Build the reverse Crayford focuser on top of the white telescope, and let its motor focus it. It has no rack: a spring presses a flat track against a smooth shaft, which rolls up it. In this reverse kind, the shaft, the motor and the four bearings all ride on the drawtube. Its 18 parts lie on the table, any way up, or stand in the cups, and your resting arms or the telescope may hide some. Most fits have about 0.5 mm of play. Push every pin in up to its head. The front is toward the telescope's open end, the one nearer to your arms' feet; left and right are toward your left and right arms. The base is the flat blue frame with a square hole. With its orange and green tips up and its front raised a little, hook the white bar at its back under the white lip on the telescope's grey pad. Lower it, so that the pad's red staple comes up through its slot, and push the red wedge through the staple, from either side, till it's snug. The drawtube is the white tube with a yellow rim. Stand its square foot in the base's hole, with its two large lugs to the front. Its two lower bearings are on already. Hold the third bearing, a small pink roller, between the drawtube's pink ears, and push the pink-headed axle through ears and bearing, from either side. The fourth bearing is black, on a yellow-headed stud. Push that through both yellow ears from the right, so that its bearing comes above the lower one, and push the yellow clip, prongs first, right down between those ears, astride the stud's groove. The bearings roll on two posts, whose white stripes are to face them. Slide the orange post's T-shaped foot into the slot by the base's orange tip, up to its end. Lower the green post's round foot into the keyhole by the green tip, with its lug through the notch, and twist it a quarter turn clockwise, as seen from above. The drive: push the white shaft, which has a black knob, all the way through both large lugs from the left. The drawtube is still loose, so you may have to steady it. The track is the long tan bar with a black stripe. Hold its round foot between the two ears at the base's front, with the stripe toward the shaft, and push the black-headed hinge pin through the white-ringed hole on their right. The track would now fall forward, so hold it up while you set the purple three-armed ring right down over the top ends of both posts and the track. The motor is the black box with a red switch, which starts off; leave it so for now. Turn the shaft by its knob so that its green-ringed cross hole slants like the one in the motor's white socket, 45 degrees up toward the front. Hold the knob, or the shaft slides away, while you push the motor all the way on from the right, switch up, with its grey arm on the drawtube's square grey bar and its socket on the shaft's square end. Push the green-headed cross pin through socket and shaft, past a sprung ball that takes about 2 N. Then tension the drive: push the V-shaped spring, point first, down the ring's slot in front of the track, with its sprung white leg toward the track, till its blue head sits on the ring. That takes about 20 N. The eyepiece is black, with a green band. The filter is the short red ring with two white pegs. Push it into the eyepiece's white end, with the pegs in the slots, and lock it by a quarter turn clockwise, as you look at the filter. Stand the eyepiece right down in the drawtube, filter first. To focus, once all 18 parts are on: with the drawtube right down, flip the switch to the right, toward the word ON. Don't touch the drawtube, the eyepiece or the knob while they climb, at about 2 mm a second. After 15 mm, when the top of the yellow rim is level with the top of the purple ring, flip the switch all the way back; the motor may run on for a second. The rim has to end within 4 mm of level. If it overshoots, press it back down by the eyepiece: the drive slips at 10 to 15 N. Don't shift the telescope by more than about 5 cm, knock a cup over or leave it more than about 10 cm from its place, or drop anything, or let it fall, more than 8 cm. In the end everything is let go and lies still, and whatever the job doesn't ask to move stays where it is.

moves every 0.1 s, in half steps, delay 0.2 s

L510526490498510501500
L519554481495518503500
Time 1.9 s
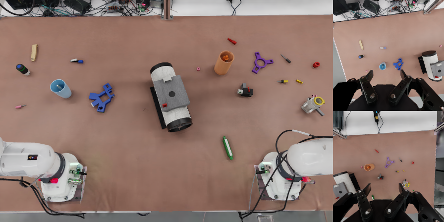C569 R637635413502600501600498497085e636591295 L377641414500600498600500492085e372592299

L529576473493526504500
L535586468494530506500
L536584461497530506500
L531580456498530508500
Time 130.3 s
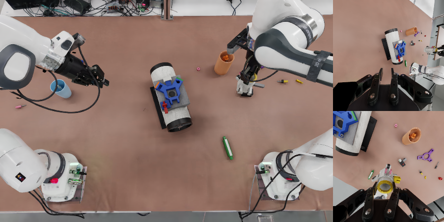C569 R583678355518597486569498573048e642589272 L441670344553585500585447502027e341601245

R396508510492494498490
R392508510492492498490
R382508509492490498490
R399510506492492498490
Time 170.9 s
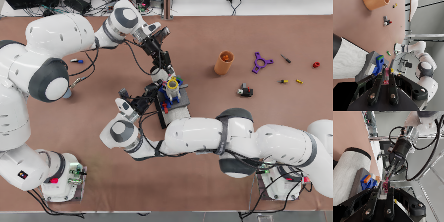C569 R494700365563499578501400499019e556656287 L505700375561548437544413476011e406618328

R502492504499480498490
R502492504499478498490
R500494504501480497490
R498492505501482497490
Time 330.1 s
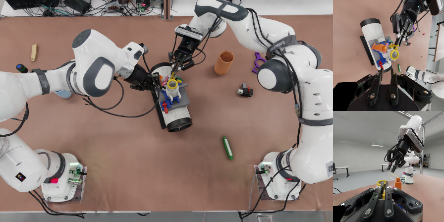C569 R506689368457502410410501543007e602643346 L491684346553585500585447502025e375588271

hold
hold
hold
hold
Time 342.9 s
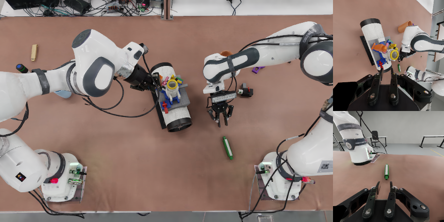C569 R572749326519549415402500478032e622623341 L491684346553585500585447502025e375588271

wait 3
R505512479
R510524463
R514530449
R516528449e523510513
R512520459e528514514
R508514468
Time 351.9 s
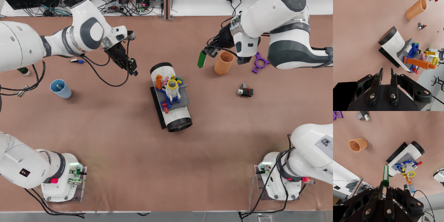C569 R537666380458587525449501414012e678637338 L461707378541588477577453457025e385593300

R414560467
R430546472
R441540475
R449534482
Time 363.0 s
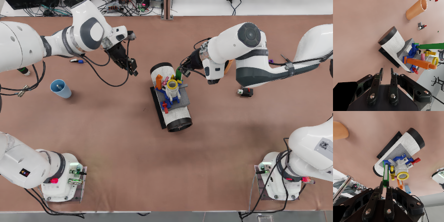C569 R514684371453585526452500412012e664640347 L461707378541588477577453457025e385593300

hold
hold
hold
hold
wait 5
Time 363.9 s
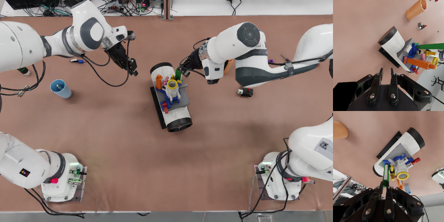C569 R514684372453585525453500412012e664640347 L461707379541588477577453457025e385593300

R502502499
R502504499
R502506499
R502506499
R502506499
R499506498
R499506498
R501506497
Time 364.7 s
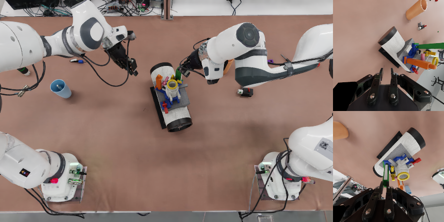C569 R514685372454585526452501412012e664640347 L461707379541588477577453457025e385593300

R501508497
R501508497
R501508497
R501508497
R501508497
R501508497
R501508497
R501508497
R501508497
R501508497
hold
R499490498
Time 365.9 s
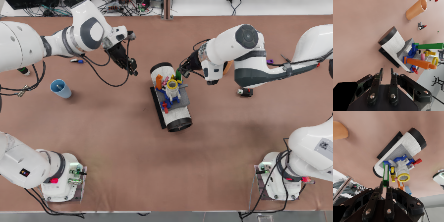C569 R514687372454585526453501412012e664640347 L461707379541588477577453457025e385593300

R499486498
R499486498
R501488497
R501492497
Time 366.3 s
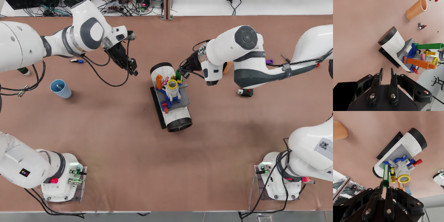C569 R514687372454585526453501412012e664640347 L461707379541588477577453457025e385593300

R501492497
R501494497
hold
hold
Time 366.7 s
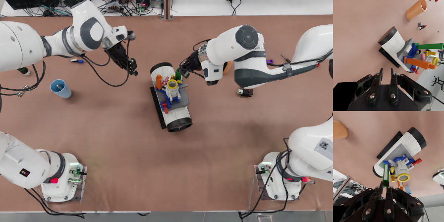C569 R514686372453585526453501412012e664640347 L461707379541588477577453457025e385593300

R502504499
R502504499
R502504499500500500490
R502506499
R504506498502500504490
R504508498
R502508499
R502508499503500505490
R500510500
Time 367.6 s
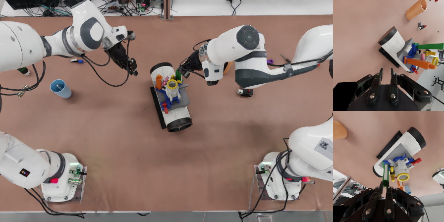C569 R514686371453584526452500412012e664640347 L461707379541588477577453457025e385593300

R500514500
R500514500
R498516501
R498514501
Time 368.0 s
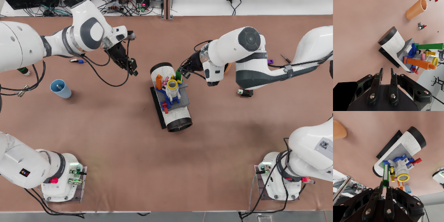C569 R514686371452584527452500412012e665641347 L461707379541588477577453457025e385593300

R498514501
R498514501
R498516501
R498514501
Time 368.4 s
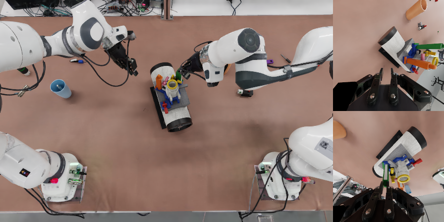C569 R514687371452583526452500412012e665642347 L461707379541588477577453457025e385593300

R498510501
R498508501
R498506501
R498506501
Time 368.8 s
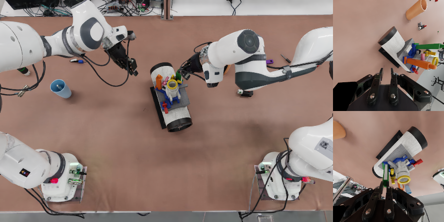C569 R514688371452583527452500412012e666642347 L461707379541588477577453457025e385593300

hold
hold
hold
hold
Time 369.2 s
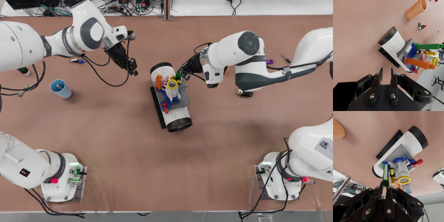C569 R514689371451583527452500412012e666642347 L461707379541588477577453457025e385593300

hold
R500502500499510498490
R500502500499518498490
R500502500501526497490
R499502498500530496490
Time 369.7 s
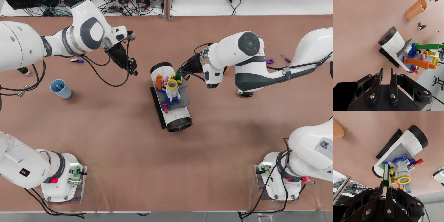C569 R514689371451582528450499414012e666642347 L461707379541588477577453457025e385593300

R500504496502534495490
R498504496502534492490
R499504494504534491490
R500504496503534489490
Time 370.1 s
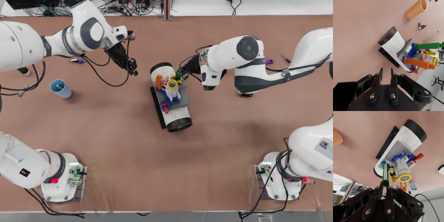C569 R514689372453582533437496422012e664640347 L461707379541588477577453457025e385593300

R501504497503536489490
R502502499503536489490
R500502500503536489490
R500502500503536489490e442426477
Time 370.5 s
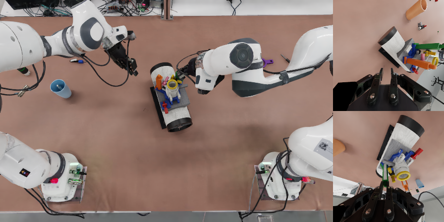C569 R514689371458582539427495432012e661636346 L461707379541588477577453457025e385593300

R500502500503536489490e441426475
R500502500503536489490
R500502500503538489490
R501502502501538488490
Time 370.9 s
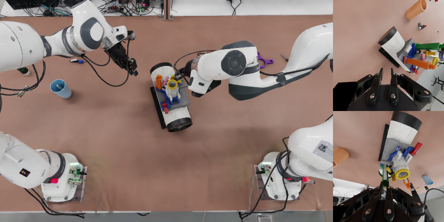C569 R514689371466582546416496446012e656631345 L461707379541588477577453457025e385593300

R501502502499538489490
R501502502499538489490
R501502502499538489490
R501502502499538489490
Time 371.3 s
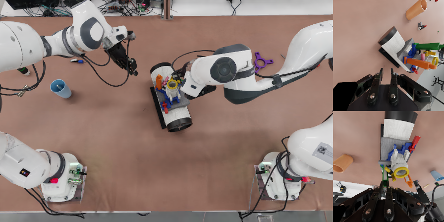C569 R513689371473582551409496459012e651626344 L461707379541588477577453457025e385593300

R500502500499538489490
R502502499499538489490
R502502499500538491490
R502502499498538492490
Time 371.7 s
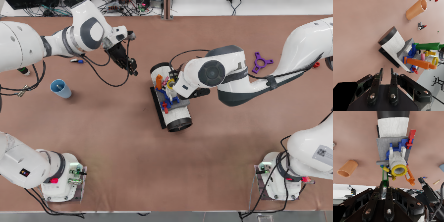C569 R513689371484582555403496477012e644622342 L461707379541588477577453457025e385593300

R502502499498538492490
R502502499498538492490
R502502499498536492490
R502502499498538492490
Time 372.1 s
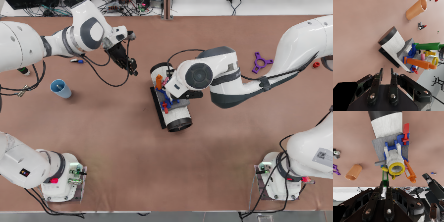C569 R513689371492582557400497491012e638619340 L461707379541588477577453457025e385593300

R502502499496538493490e435464462
R502502499496538493490e435466462
R504502498496538493490
R503502496497538495490
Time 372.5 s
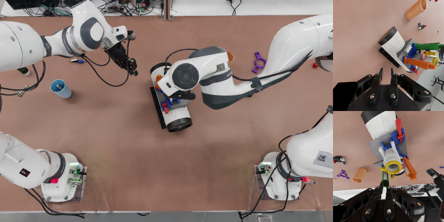C569 R513689372503582557401497510012e629617338 L461707379541588477577453457025e385593300

R503502496497538495490
R503502496497538495490
R503502496495536496490
R503502496495536496490
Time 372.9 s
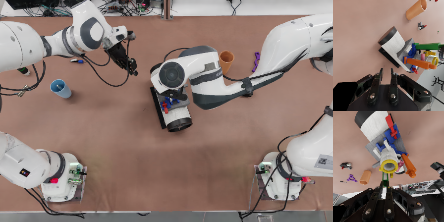C569 R513689372512582556403497525012e623615335 L461707379541588477577453457025e385593300

R503502496494536497490
R503504496494538497490
R503504496494528497490
R502504495495518496490
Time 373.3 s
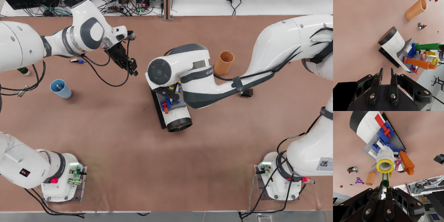C569 R513689372522582553409497542012e616616334 L461707379541588477577453457025e385593300

R503504494495510496490
R503504494495506498490
R503504494495506498490
R503504494495506498490
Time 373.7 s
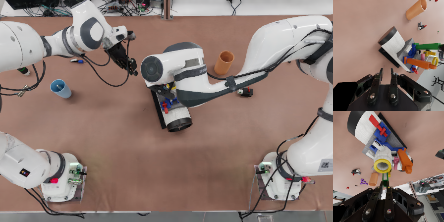C569 R513689372526582552412498547012e613616333 L461707379541588477577453457025e385593300

R503504494495506498490
R503504494495504498490
R503504494495504498490
R503504494495504498490
R503504494495504498490
R503504494495504498490
R503504494495504498490
R503502496496504497514 L469500501503504505500
R501500497497502499514 L439500501503506510500
R499500498500500500514 L410502501506508515500
R501496497500500500507 L415500498506508515500
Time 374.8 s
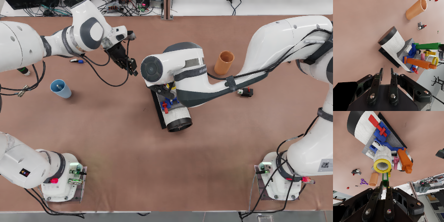C569 R513689372526582551412498548016e613616333 L461707379541588477577453457025e385593300

R499490489 L408494493509508516500
R499490489 L399490486509508516500
R499490489 L387486484509510518500
R499490489 L404486481508508514500
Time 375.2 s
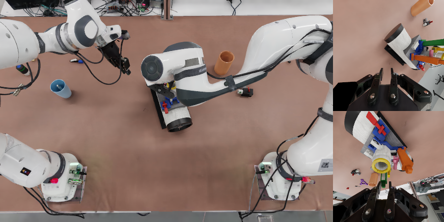C569 R513690373526582551412498548026e613616334 L450709381535591477578458453025e383593300

R499482485 L401484480508508514500
R499474480 L397486478509508516500
R497466477 L388488478509508516500
R496466480 L407488479509506513500
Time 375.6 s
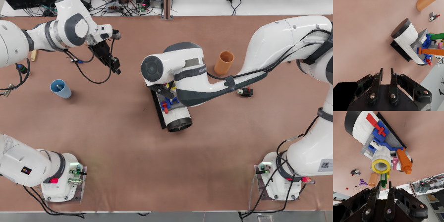C569 R512690373525582551412497547026e613616333 L437708382529593477578463449025e380592297

R497456472498502501500 L405488479508506511500
R497448465497506504500 L400488479508508514500
R498440458497508506500 L388488478509508516500
R501444468497508506500 L409488478507506512500
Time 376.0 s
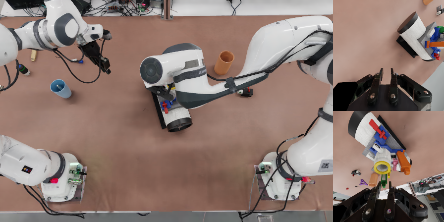C569 R511688370524582551412497547026e613615332 L427707382525595479578467447025e378591294

R511448465494512510500 L407488479508506511500
R518452461491516516500 L403490480508508514500
R523454454488520520500 L391492479508510514500
R524462464491514516500 L413492478507508512500
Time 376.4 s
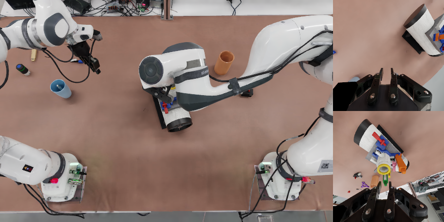C569 R510683364521585549414493550026e614613330 L415707382520596480578472444025e375590292

R526474463492514518500e553476490 L412492479508508511500
R529484462491516521500e562476492 L407494479509508513500
R534486457490518524500 L396496479508508514500
R530484468493514517500 L414494480508506511500
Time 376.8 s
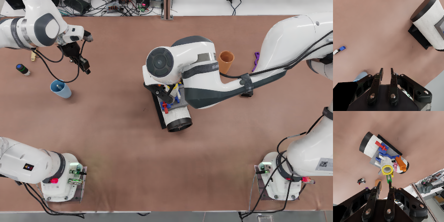C569 R511680359516589542420487558026e619611331 L402707382515597481578477441025e373589289

R533488469492514518500 L413498481508508511500
R532494467491516521500 L408500481509508513500
R534498461488518524500 L400504483510510515500
R529496469491512521500 L419502484511508512500
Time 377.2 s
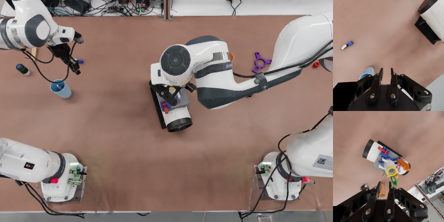C569 R515680353509592537427481566026e629610331 L389708382509598482577481439025e371589288

R529498469487512523500 L420508486511508512500
R525500466485514526500 L415514486512510514500
R524500464483516527500 L409518487513510516500
R521494471484512525500 L424514486511508512500
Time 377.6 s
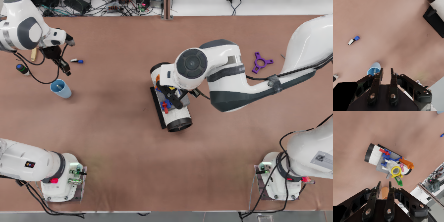C569 R520682349503594535435476572026e637610331 L377710381504599483576486436025e370589287

R518490474485510524500 L436514487511508512500
R514486479487510523500 L446514488510508510500
R511484483488508520500 L451516490510508510500
R509482486492508518500 L456516490510508510500
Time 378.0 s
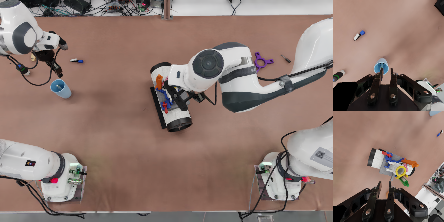C569 R523685345496596529442474577026e644612333 L366713381499599486575491434025e369589287

R506480490493506517500 L461514491509508509500
R503476494494504514500 L468512492509508509500
R503476496496504514500 L471510493508508507500
R503474501498504513500 L474508494506506508500
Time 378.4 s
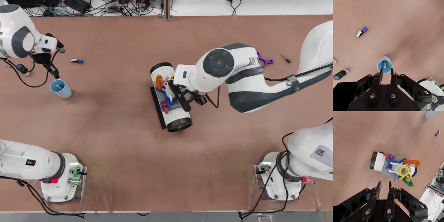C569 R524686343492596525447475581026e649614334 L362716381496599487574495433025e368589287

R503474501498504513500 L474508494506506508500
R503474501498502513500 L472510495506506508500
R502474504499502512500 L478508496506506508500
R500474504501500511500 L482508496506506506500
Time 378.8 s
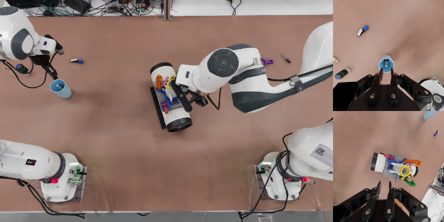C569 R525686342491597524449475582026e651615335 L359716381494599488573496432025e368589286

R499472507500500509500 L486506496507504505500
R498472508502500508500 L489504497506504503500
R497470511502500508500 L489504497505504504500
R497470511502500508500 L489502497505504504500
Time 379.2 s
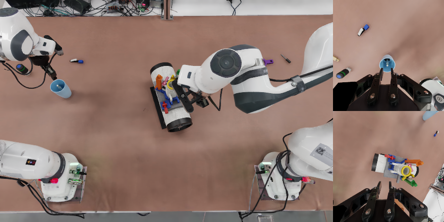C569 R525687341489597523450475583026e652616335 L358717380493599489573497431025e368589286

R498474510501500506500 L493502495505504504500
R502482508 L497500495
R503492505 L502496495
L504492495
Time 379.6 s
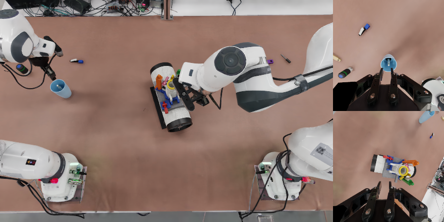C569 R525683342486596524451472583026e654617335 L356718380491599490571499430025e368589286

L505490497
L505492497
L504494498
L503498496
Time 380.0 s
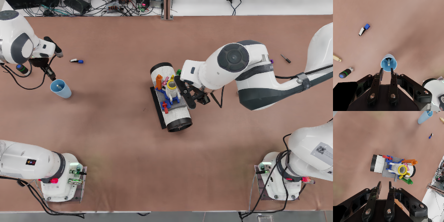C569 R525683343486596523451473583026e655618336 L357718380491599491571500429025e368589285

hold
hold
hold
hold
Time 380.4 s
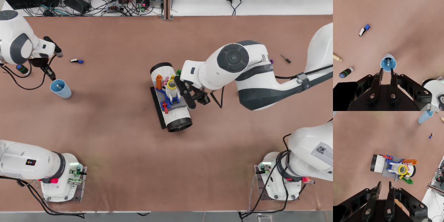C569 R525683342486596523451473583026e655618336 L357717380491599492571500430025e367589284

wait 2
R499500503
R499500503 L498502505490488503500
R499500503 L496502509480474506500
R499500503 L496502518473466510500
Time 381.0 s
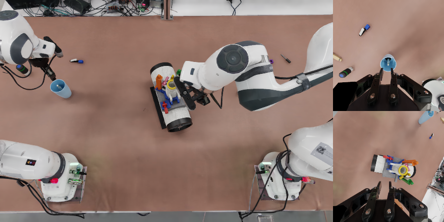C569 R525683342486596523450473583026e654618336 L357717380491599491572500430025e367589285

R499500503 L496506531469462510500
R499500503 L498514542467460511500
R499500503 L502522546464458510500
R499500503 L509526550464458505500
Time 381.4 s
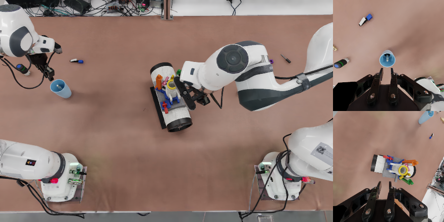C569 R525683342486596523450473583026e654618336 L355715378488597479582498443025e368590290

L511528551464458505500
L512530548466458505500
L508532545465456503500
L508536541465456503500
